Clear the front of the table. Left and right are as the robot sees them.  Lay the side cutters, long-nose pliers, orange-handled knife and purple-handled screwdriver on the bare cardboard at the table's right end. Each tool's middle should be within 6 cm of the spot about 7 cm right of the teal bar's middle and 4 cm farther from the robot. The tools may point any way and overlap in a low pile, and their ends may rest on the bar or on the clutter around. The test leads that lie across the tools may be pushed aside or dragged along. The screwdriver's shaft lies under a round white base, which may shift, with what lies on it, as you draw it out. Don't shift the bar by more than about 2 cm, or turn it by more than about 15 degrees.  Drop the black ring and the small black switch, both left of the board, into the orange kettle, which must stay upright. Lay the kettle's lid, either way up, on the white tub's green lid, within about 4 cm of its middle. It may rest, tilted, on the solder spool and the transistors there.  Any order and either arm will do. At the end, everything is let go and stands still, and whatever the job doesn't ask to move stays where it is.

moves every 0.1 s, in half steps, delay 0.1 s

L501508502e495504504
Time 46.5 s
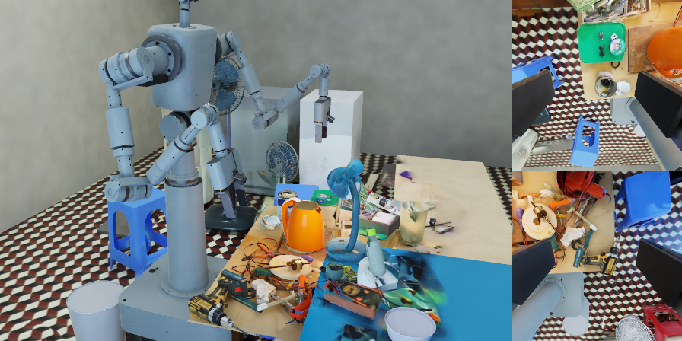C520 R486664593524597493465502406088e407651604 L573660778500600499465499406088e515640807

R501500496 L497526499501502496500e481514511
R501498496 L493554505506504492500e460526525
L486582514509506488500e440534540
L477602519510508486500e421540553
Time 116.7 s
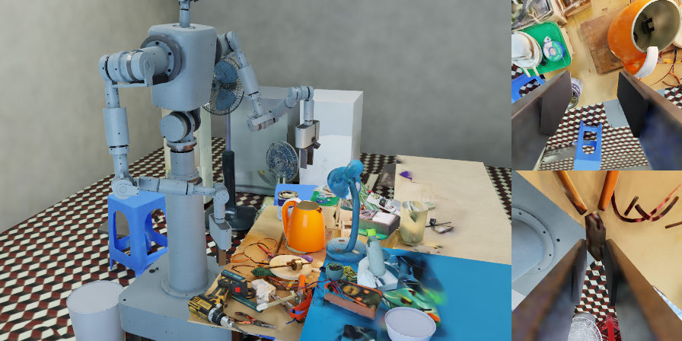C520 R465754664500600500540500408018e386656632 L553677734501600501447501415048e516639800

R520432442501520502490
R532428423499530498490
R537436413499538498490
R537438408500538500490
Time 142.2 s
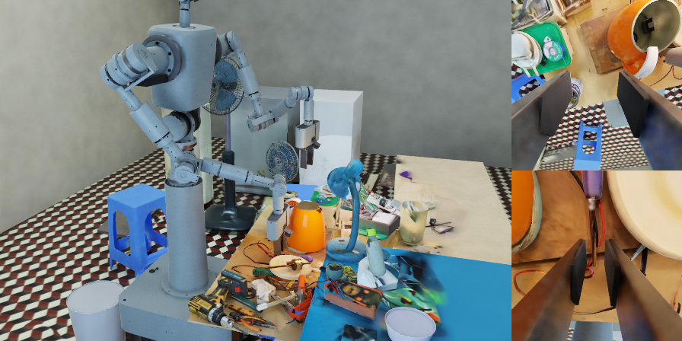C520 R523748677502600508463508407019e439644652 L553677734501600501447501415048e516639800

R500506500
R498506501500498500500
R499504503
R500504500
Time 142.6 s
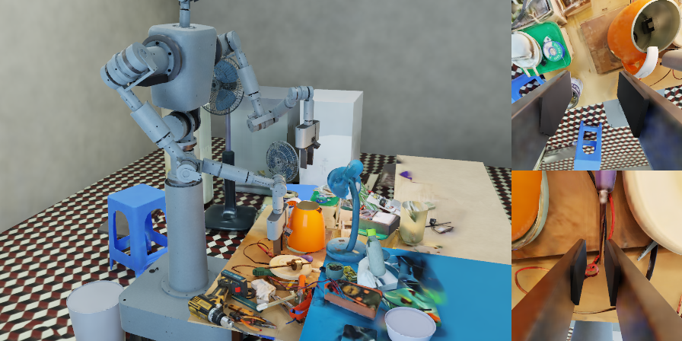C520 R522749679502600508465508407019e440644651 L553677734501600501447501415048e516639800

R500506500
R500504500
R500504500e505502483
R500504500e507502483
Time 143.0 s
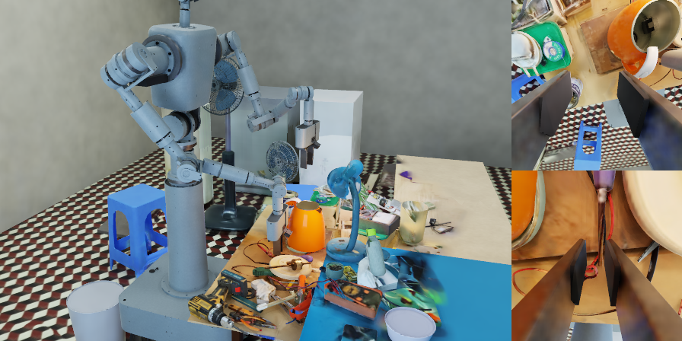C520 R522750679502600509465509407019e440644651 L553677734501600501447501415048e516639800

R501506496
R500506500
R500504500
R500504500
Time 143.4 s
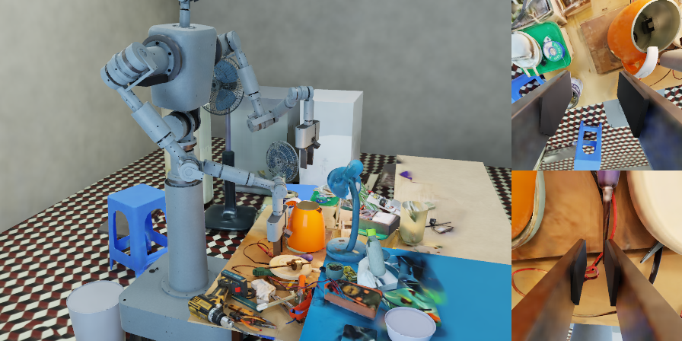C520 R522751679502600508466509406019e441644649 L553677734501600501447501415048e516639800

R500506500
R500504500
R500500500
hold
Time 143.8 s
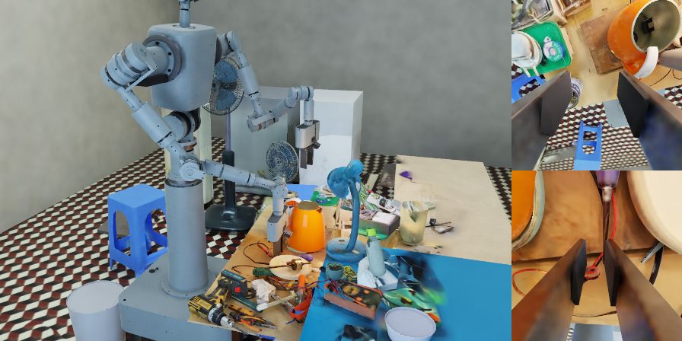C520 R522751679502600508465508407019e441644649 L553677734501600501447501415048e516639800

hold
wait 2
R502492499
R502482499
R499488498
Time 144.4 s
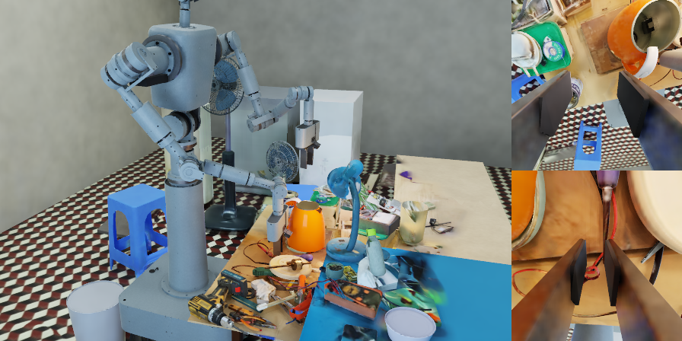C520 R523750679502600508465509407019e441644649 L553677734501600501447501415048e516639800

R501496496
R498500494
R499498496
R499498496e502504482
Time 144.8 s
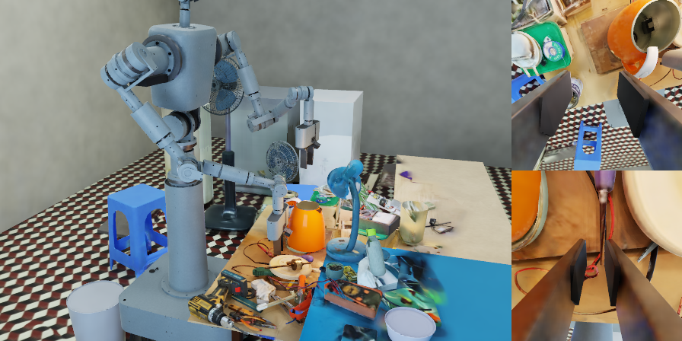C520 R523749678503600508465509407019e440645648 L553677734501600501447501415048e516639800

R499498496e502504480
R497502492
R500498494
R500498494
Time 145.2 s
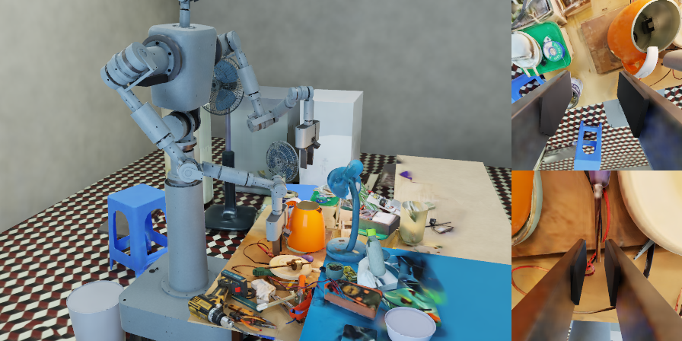C520 R522749678502600508466508406019e440645646 L553677734501600501447501415048e516639800

R499500496
hold
hold
hold
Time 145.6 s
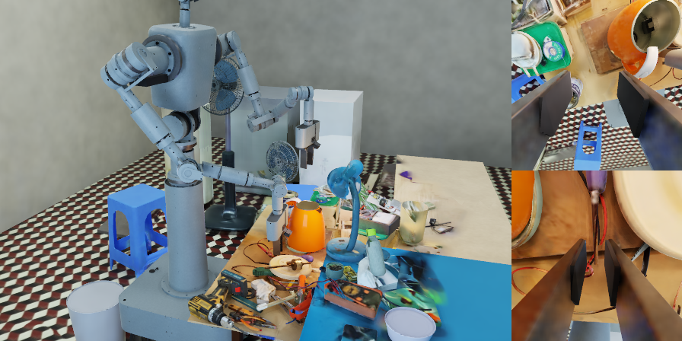C520 R522749677503600508466508406019e440645645 L553677734501600501447501415048e516639800

hold
R500502500
R502504499
R502504499
R500506500
R500506500
R501504502
R501504502
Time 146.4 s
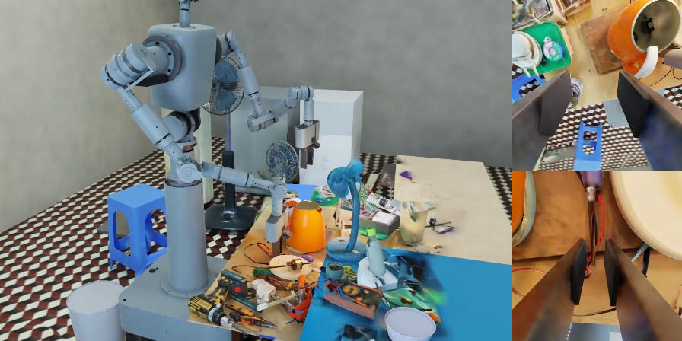C520 R522750676502600508465508407019e440645645 L553677734501600501447501415048e516639800

R500506500e506498487
R502506499e508498487
R503504497
R502504499
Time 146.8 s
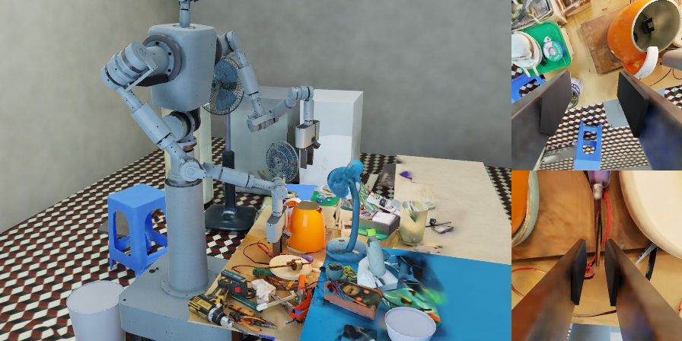C520 R522751678502600508466509406019e441645644 L553677734501600501447501415048e516639800

R500506500
R500504500
hold
hold
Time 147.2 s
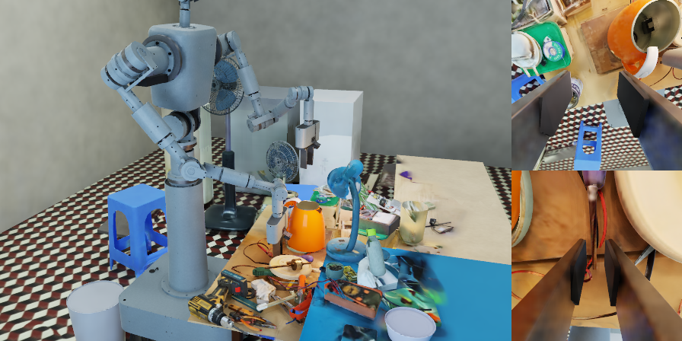C520 R522752677502600508466508406019e441645644 L553677734501600501447501415048e516639800

hold
hold
R500500500500500500481
R500500500500500500481
R500500500500500500495
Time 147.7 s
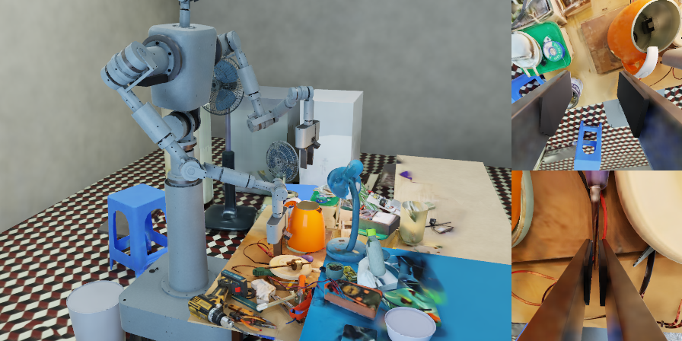C520 R522752677502600508466508406006e441645644 L553677734501600501447501415048e516639800

R500500500500500500495
R500500500500500500495
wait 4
R501478502
R504454505
R506428494
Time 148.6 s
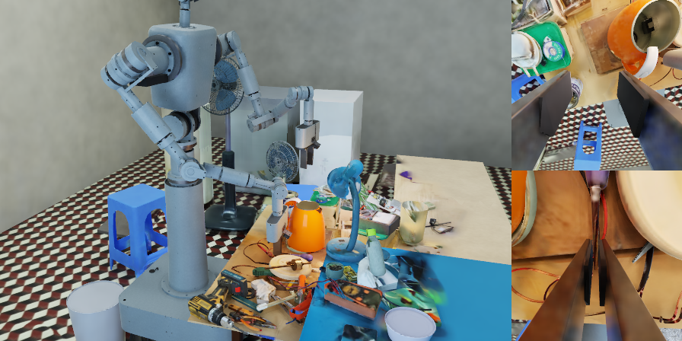C520 R522749678502600508466508406005e441645643 L553677734501600501447501415048e516639800

R504414482498502501495
R500422453496504499495
R498432429
R494440413496504501495e489508440
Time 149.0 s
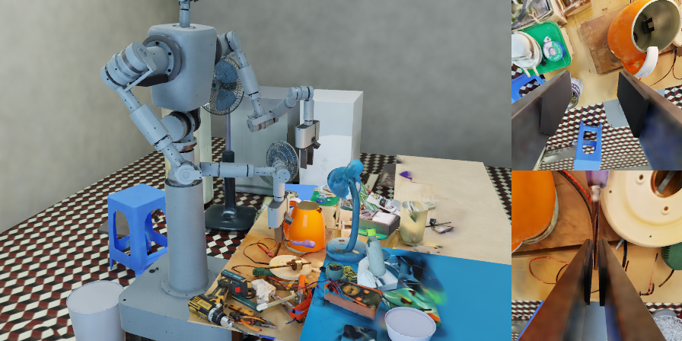C520 R523732671502600506465507407005e438647639 L553677734501600501447501415048e516639800

R496444412e494504441
R496446410496502501496
R496444410496504501495
R496444410496504499496
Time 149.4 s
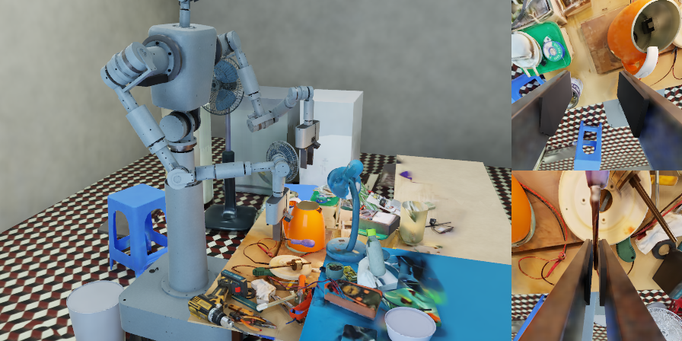C520 R520721653500600504462504407005e436648627 L553677734501600501447501415048e516639800

R496444410
R494444411496502501495
R496444410496504501495
R496448418
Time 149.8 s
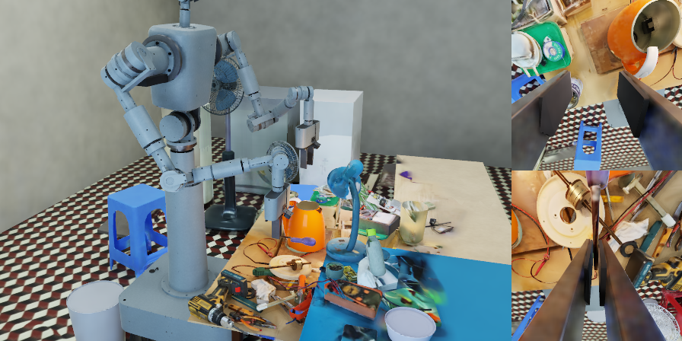C520 R519709635499600501460501408005e435647617 L553677734501600501447501415048e516639800

R497454425496504499495
R498474458
R502492489
hold
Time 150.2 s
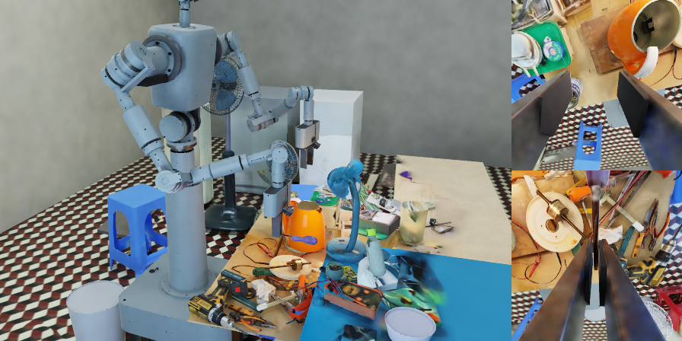C520 R519701622499600499458499409005e435646609 L553677734501600501447501415048e516639800

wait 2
R490524489503500501496e483506493
R459584462e442518480
R414648426504500501496e391528467
R370686396e356526458
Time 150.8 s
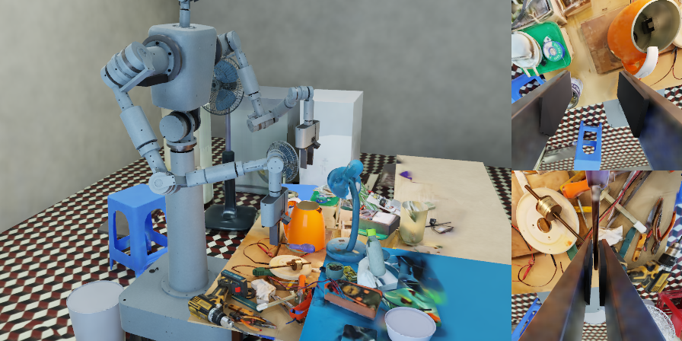C520 R514712618501600501459502409005e427648607 L553677734501600501447501415048e516639800

R342682384499502503496e349516458
R346646396495500504496e368504464
R390590431e415498477
R449536471e465498491
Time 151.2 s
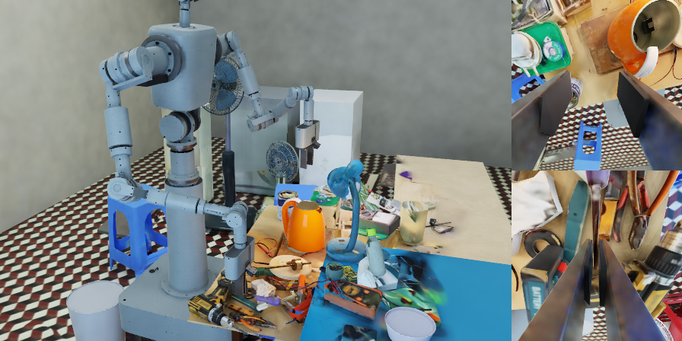C520 R485746596499600500459499409005e401651600 L553677734501600501447501415048e516639800

R491506493
hold
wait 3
R501506502
R501510502
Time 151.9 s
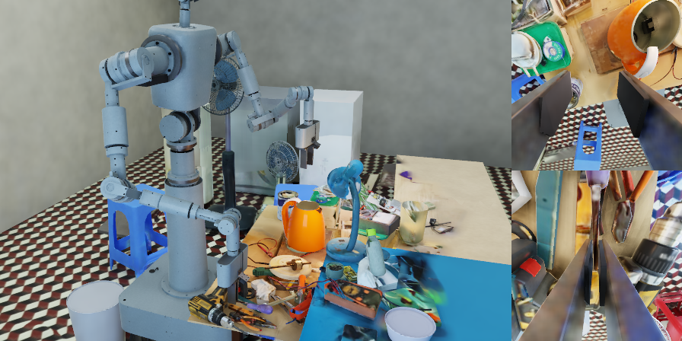C520 R481749593498600499459499409005e397650598 L553677734501600501447501415048e516639800

R500510500
R499510498
R500508500
R500508500
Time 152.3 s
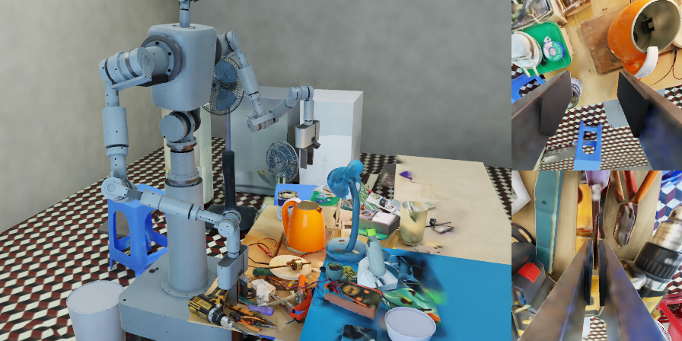C520 R482750593499600500459499409005e398650599 L553677734501600501447501415048e516639800

R500508500
R500506500
R500504500
R500504500
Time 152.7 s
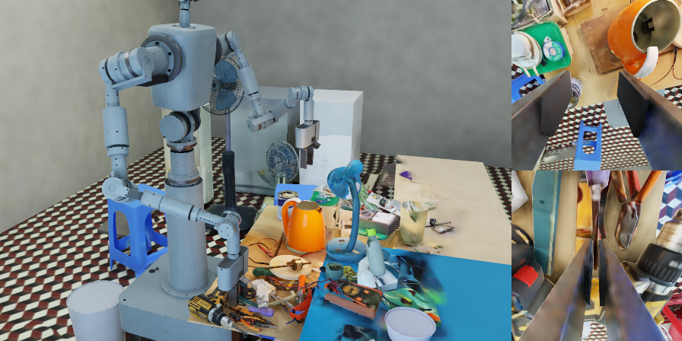C520 R482752593499600500459499409005e398651599 L553677734501600501447501415048e516639800

R500504500
R500504500
R500506500
R500506500
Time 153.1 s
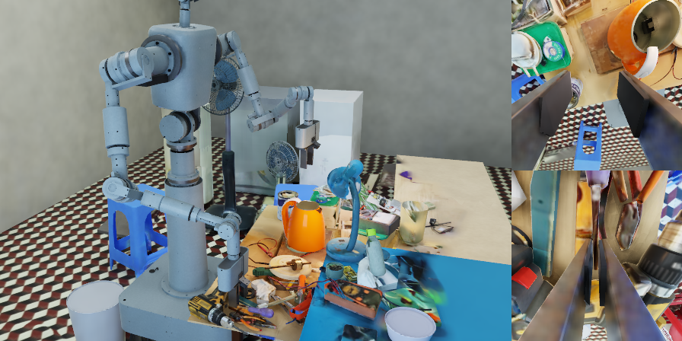C520 R482753593499600500459500409005e398651599 L553677734501600501447501415048e516639800

R500504500
R500504500
R500506500
R500504500
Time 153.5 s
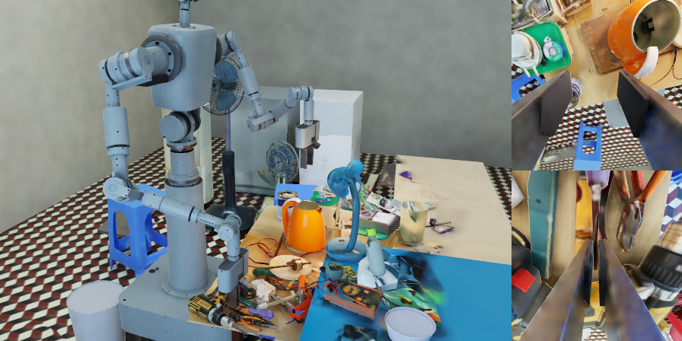C520 R482754593499600500459500409005e398651600 L553677734501600501447501415048e516639800

R500504500
R500504500
hold
hold
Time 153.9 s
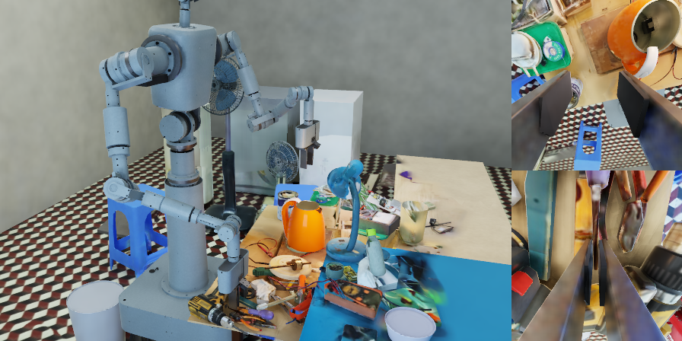C520 R482754593499600500459500409005e399651600 L553677734501600501447501415048e516639800

hold
hold
R500500500500500500514
R500500500500500500509
hold
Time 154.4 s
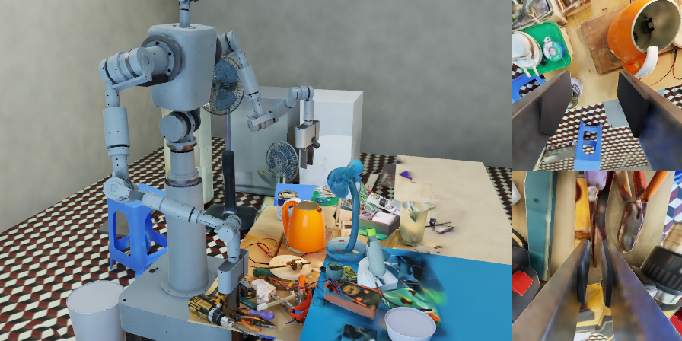C520 R482754593499600500459500409012e399651600 L553677734501600501447501415048e516639800

hold
hold
hold
hold
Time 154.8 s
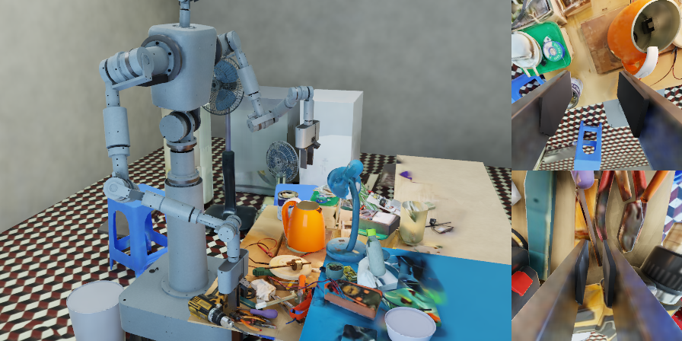C520 R482754593499600500459500409014e399651600 L553677734501600501447501415048e516639800

R500480500
R500460500
R495440487
R489428474
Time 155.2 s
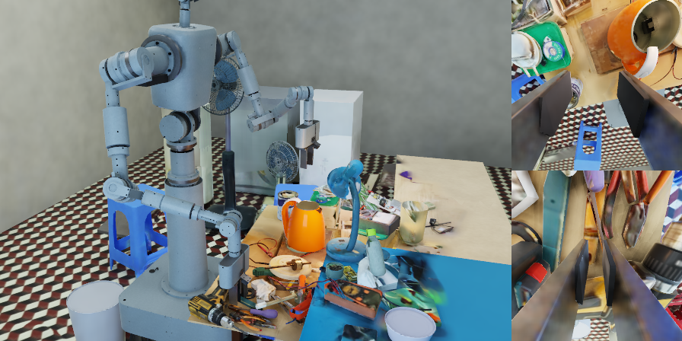C520 R483749595499600501460500408014e398650599 L553677734501600501447501415048e516639800

R478434455
R470442440
R472456444
R478466457
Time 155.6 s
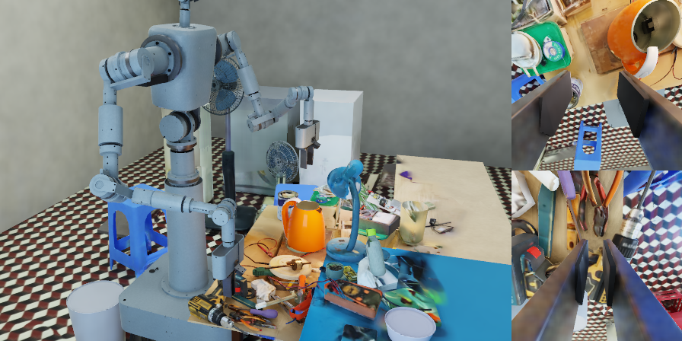C520 R478736585499600500459500409014e392648592 L553677734501600501447501415048e516639800

R488482479
R495496493
hold
hold
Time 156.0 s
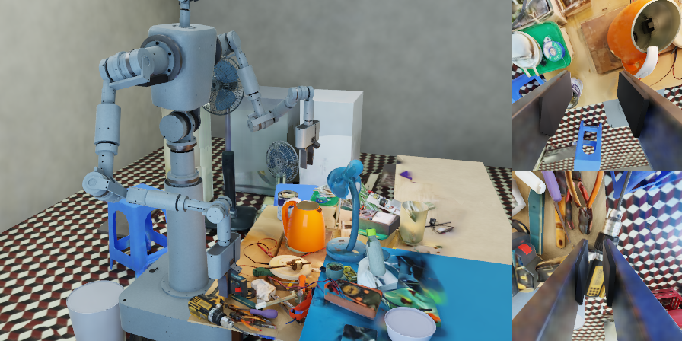C520 R476732580499600500459499409014e389646589 L553677734501600501447501415048e516639800

hold
hold
hold
hold
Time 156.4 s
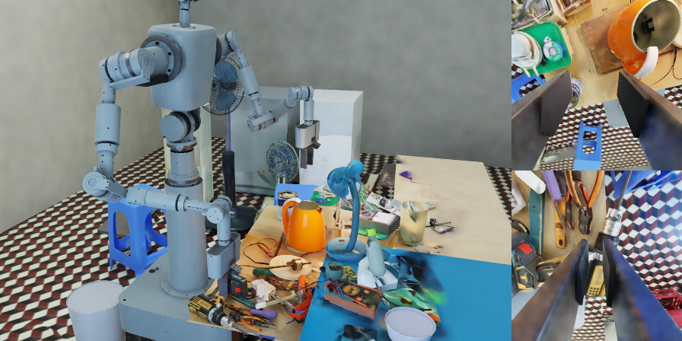C520 R476732580499600500459499409014e389646589 L553677734501600501447501415048e516639800

hold
hold
hold
hold
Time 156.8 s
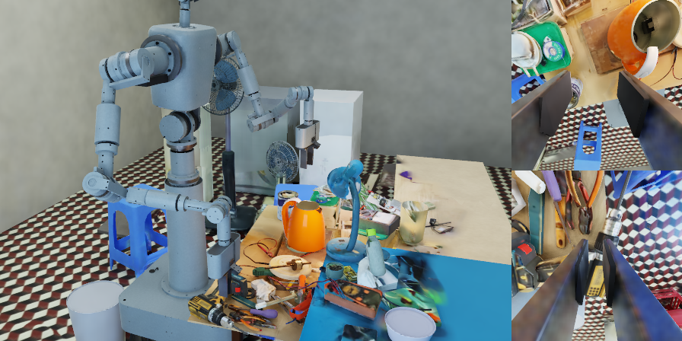C520 R476732580499600500459499409014e389646589 L553677734501600501447501415048e516639800

hold
hold
hold
hold
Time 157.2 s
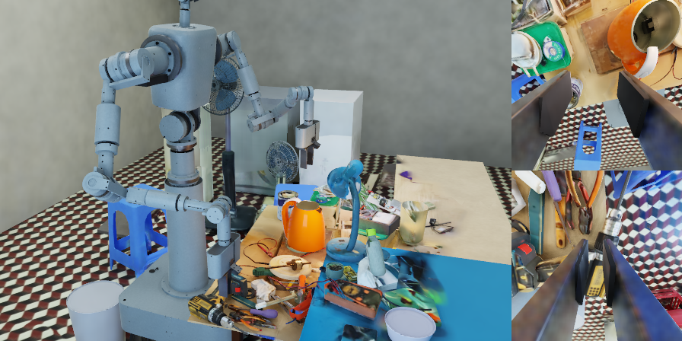C520 R476732580499600500459499409014e389646589 L553677734501600501447501415048e516639800

done
